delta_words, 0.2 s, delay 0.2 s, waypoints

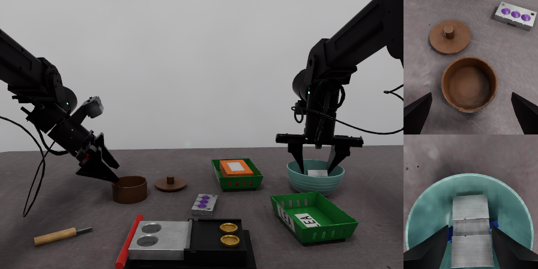R 246 255 725, 6 97 25, 98 0 -22, 47. L -184 245 697, 69 71 15, 23 -1 -97, 86. Camera 307, 0 23 97, 100 0 0

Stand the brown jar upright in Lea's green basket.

R left 1 up 39 near 5 tipaway 0 L right 18 down 26 away 7 tipaway 0 open 1
